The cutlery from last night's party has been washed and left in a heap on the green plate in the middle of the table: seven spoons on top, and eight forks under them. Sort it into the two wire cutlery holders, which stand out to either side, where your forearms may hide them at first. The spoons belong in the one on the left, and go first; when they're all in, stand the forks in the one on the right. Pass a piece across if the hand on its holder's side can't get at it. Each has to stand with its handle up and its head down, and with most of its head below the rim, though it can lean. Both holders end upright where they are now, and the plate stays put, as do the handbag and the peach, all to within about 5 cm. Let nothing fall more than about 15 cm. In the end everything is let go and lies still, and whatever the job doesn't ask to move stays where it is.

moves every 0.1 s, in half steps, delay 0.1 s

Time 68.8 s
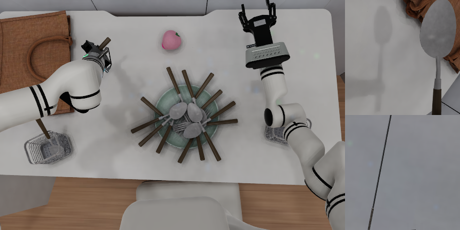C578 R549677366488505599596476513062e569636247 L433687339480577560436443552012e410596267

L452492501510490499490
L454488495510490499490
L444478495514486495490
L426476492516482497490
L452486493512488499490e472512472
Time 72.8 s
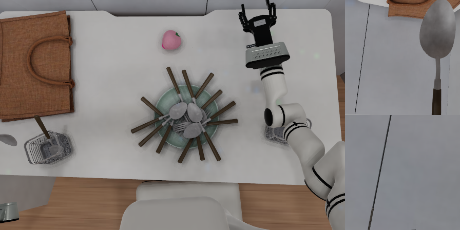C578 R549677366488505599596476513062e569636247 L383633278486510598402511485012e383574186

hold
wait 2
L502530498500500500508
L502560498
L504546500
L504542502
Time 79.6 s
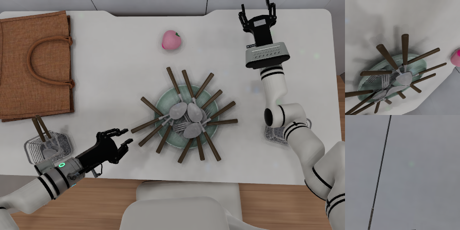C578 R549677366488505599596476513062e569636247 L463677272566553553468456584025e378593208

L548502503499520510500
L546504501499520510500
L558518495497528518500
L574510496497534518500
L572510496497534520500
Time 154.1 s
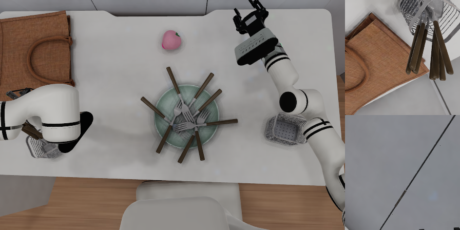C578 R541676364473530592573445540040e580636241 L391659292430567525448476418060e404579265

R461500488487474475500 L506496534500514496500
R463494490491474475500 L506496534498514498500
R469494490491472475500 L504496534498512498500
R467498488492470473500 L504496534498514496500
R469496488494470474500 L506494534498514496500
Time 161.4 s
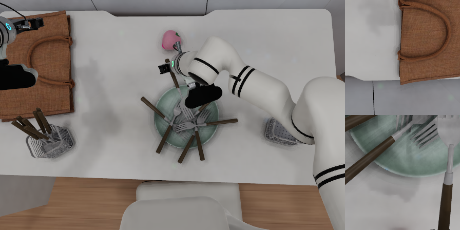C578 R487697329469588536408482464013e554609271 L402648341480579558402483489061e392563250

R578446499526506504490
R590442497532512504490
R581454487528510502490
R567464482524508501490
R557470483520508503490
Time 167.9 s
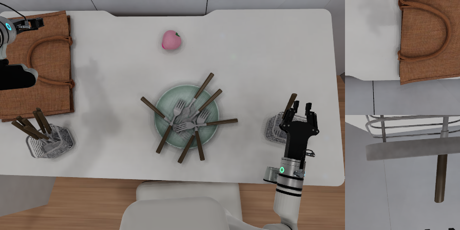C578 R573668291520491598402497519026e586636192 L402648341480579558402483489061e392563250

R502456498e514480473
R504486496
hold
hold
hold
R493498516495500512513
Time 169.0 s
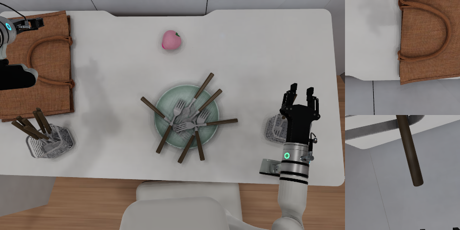C578 R570661300519508598405477520038e591633189 L402648341480579558402483489061e392563250

R462504540484500535500
R460506538482502533500
R456506536482502533500
R456508534480502533500
R458512530478504531500
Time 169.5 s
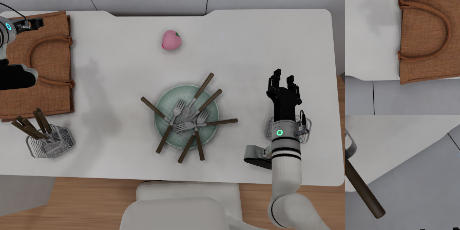C578 R560665309515531594415456528038e586637196 L402648341480579558402483489061e392563250

R458514528480506531500
R459518522478506529500
R459520518475506525500
R461520516475508525500
R459522512475508525500e485502587
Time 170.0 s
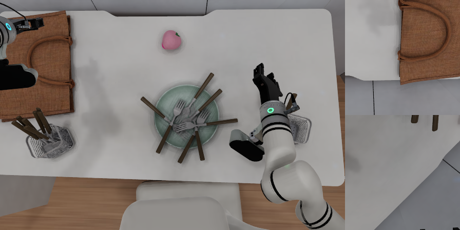C578 R551672314509555583429445544038e580643212 L402648341480579558402483489061e392563250

R466526506471508520500e491494590
R474524504471508514500
R474526498471510514500
R470530492469510514500e484482575
R475528487467514512500e491472580
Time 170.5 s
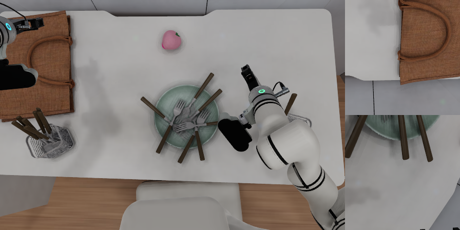C578 R543680313504577564444448565038e573642231 L402648341480579558402483489061e392563250

R489522487468514504500
R489522481468514502500
R483524475468516502500
R484522471468518500500e479466559
R486520467468518496500e484460561
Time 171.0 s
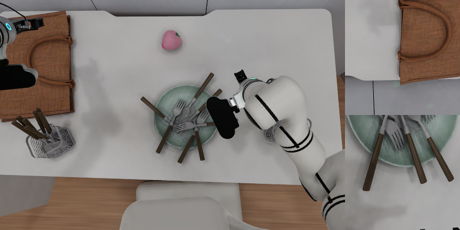C578 R539687308507593537458469585038e566636247 L402648341480579558402483489061e392563250

R500514470471518488500
R496514466471520488500
R486512461471520486500
R486510459473520486500e464458542
R490506473484510491500e490466531
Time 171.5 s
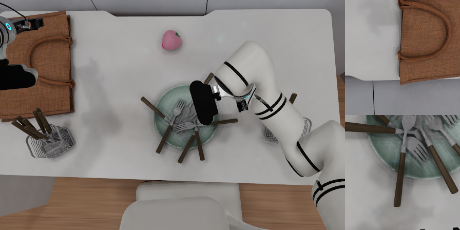C578 R537691298519598508474497597038e558628258 L402648341480579558402483489061e392563250

R503500488491508487500
R499502482489512487500
R491504477489510489500
R491504481490508491500e481474517
R491502483490508493500e487472519
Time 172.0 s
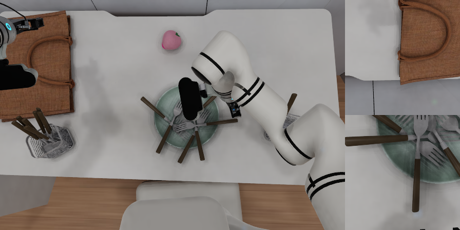C578 R535692293529596495484510598038e551621263 L402648341480579558402483489061e392563250

R502498492494506492500
R501500490494508492500
R495504486492508492500
R493502488494504494500
R494500494e494484508
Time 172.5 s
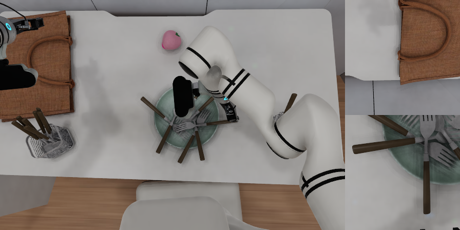C578 R535692290535593487491516598038e546616266 L402648341480579558402483489061e392563250

R496500496e504488508
R506498506
hold
hold
hold
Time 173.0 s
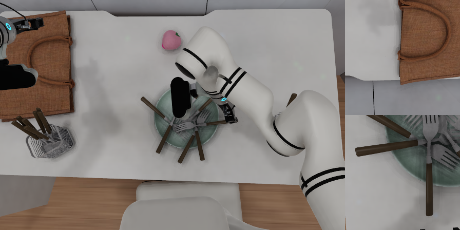C578 R534693289535593487492517598038e545615267 L402648341480579558402483489061e392563250

hold
R498528496
R498556492
R499570484
R499572482
R499546486
R505534488e502502498
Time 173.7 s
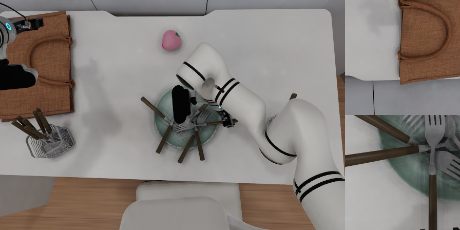C578 R534706288535593487492517598038e543618264 L402648341480579558402483489061e392563250

R508536492e506502500
R516532499
R512528495
R504518492498500502461
R500506496498500502461
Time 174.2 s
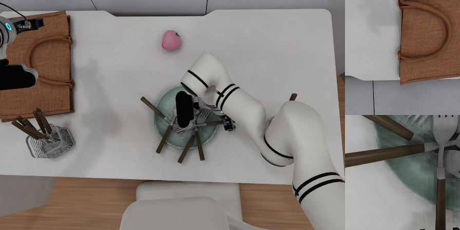C578 R536714286535593487492517598031e543620263 L402648341480579558402483489061e392563250

R500502498500500500475
R500502498500500500487
R500500498500500500487
R500500498500500500487
R500480500
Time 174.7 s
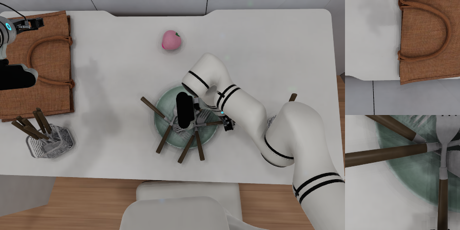C578 R536714286534593487491517598013e544620263 L402648341480579558402483489061e392563250

R500460500
R502428506
R502404508502500500490
R514426537510498499490
R521458559516494497490e523464525
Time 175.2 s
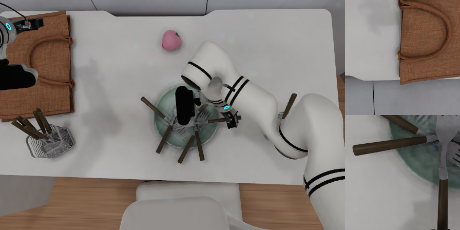C578 R537699287535593488492516598013e549617266 L402648341480579558402483489061e392563250

R526470566518496495490e517464523
R517478547512498497490
R522482543512498497490
R529480554516496495490
R533478558518496495490
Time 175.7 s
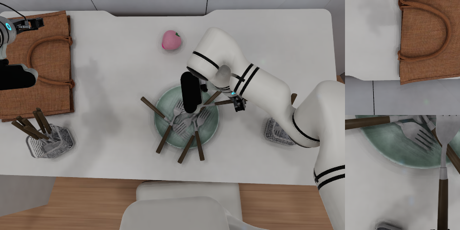C578 R542692300538592500489504599013e553611270 L402648341480579558402483489061e392563250

R522484539512496497490
R520488531510496497490
R520488529508498496490
R521490525508498498490
R517492521508498498490
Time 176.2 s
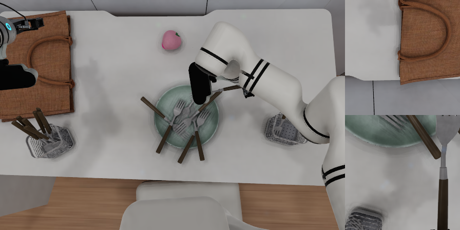C578 R548689310541591511486495599013e557609271 L402648341480579558402483489061e392563250

R513494515
R509494513504500498490
R509494513
R509494513504498498490
R511494515506498498490
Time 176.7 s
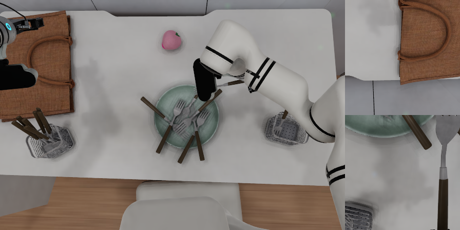C578 R551687313542589515485491598013e559608272 L402648341480579558402483489061e392563250

R507496510
R504498506
hold
hold
hold
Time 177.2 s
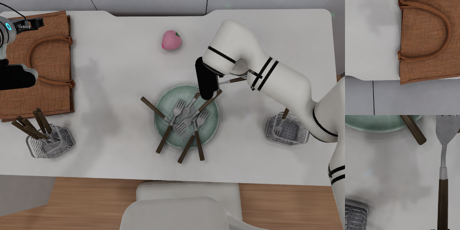C578 R552687315543589517485489598013e561608272 L402648341480579558402483489061e392563250

hold
R521486513508494494508
R539474526517488489500
R554468529519486485500
R556466531521486487500
R551470527519488489500
R551470525517488489500
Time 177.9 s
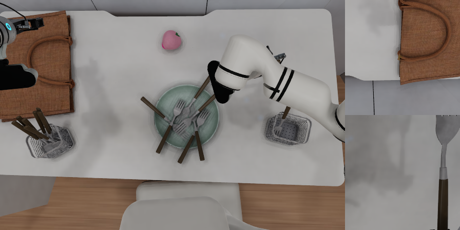C578 R562680322548580535472476593013e570608270 L402648341480579558402483489061e392563250

R555468525519488489500
R557468525521488489500
R567460524523486487500
R577448526527482486500
R583440523529482486500
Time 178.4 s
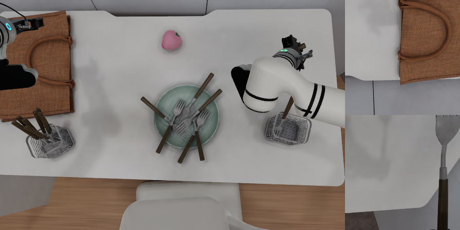C578 R577670330550566556457462582013e584605266 L402648341480579558402483489061e392563250

R579440515529482486500
R572438506529480486500
R566436498527480484500
R557434489527480484500
R549436485525478483500
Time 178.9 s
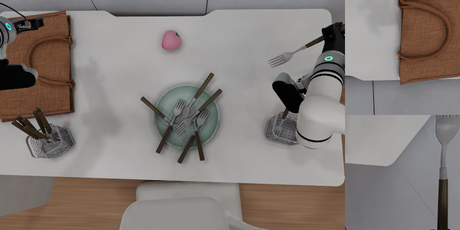C578 R594652333544540581437449559013e604598254 L402648341480579558402483489061e392563250

R538440474521476483500
R532438468521476481500
R518444461519476481500
R511450455517476481500
R497456446515474479500e533486408
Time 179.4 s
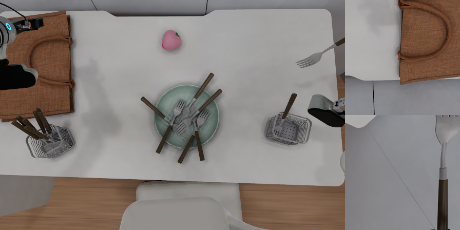C578 R600635327527514595419451530013e616590237 L402648341480579558402483489061e392563250

R490462437513474477500e528488401
R488480431509478480500
R482486433505480480500
R485490447503484484500
R483494447503486486500e504492434
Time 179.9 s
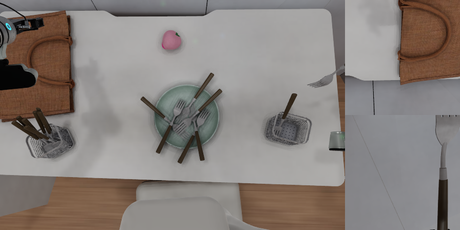C578 R594627312505500600406465505013e621585219 L402648341480579558402483489061e392563250

R476496438503486484500e500496424
R480502431501486486500
R490500459500492492500
R492508461501494490500
R477508447503488488500e491502443
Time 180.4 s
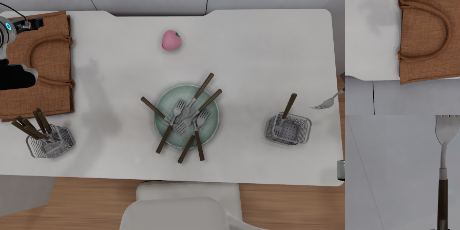C578 R588625298492498600403476492013e621583207 L402648341480579558402483489061e392563250

R479514443499490488500e490500433
R492542461498496492500
R495562478
R497560486500500500500
R496558494e484558471
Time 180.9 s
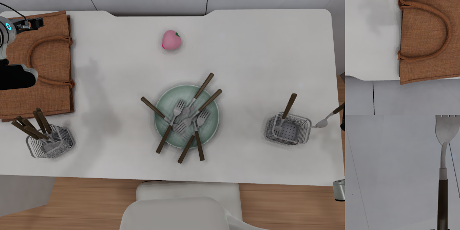C578 R584635288485499599402484485013e619589197 L402648341480579558402483489061e392563250

R498564500e480564471
R504574500
R502546500
R498544498
R498558496
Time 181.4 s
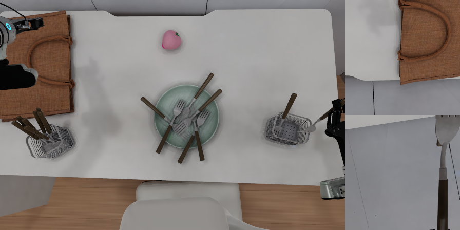C578 R584649288485498599402484485013e615603194 L402648341480579558402483489061e392563250

R500568496e471560490
R500566496e467560490
R504570492
R500542494
R496532498
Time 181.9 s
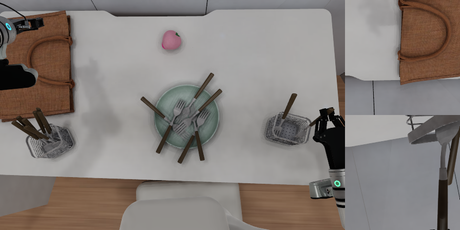C578 R585666286485499599402484485013e609616193 L402648341480579558402483489061e392563250

R498538500
R498542498
R496534498
R496518500500500500514
R496504502500500500513
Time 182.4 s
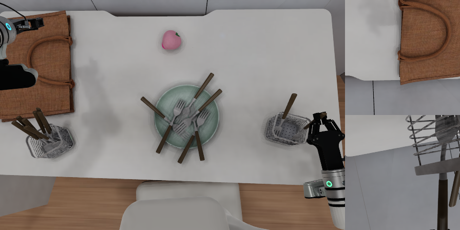C578 R585675285485499599402484485015e604624195 L402648341480579558402483489061e392563250

R498498502502500500509e494504492
Re494504492
hold
hold
hold
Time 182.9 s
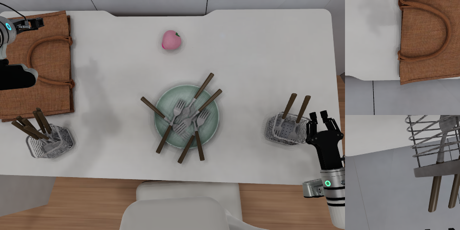C578 R585675286485498599402485485026e604624195 L402648341480579558402483489061e392563250

R500474500
R500448500
R506430500
R506424498
R504452498
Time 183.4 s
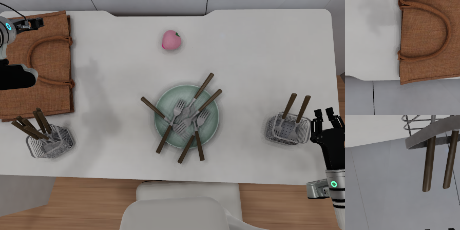C578 R584664286485498599402484485026e608617192 L402648341480579558402483489061e392563250

R504486498
hold
hold
hold
R477500517494500506514
R450498531487502513514
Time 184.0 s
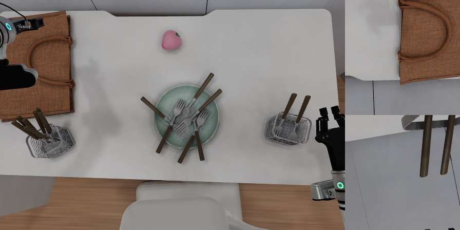C578 R584661286486499599402483486028e610613191 L402648341480579558402483489061e392563250

R454492525491500514508
R456494526491500514500
R448500533487502515500
R434494536487502519500
R434496536485502521500
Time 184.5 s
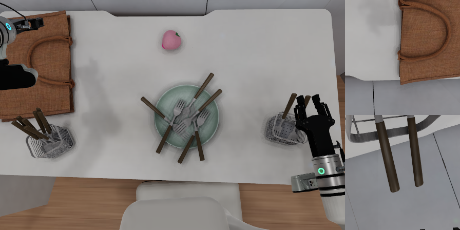C578 R571661294487509599405471490038e609614191 L402648341480579558402483489061e392563250

R432496536485502523500
R436496532487502521500
R436500530485502521500
R434506530481504521500
R442500525485502519500
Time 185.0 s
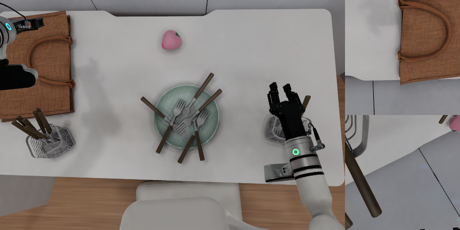C578 R556664302488524596410456499038e604622193 L402648341480579558402483489061e392563250

R441506523485504521500
R441520523479506521500
R451510517485504517500
R455516513483504513500
R451538509473508516500
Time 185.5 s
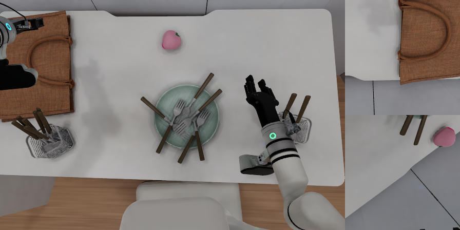C578 R544669306487538591418444512038e598631203 L402648341480579558402483489061e392563250

R446542507473510518500
R452546503473512514500
R462554496469512512500
R470550492471512510500
R484528495484508505500e467516520
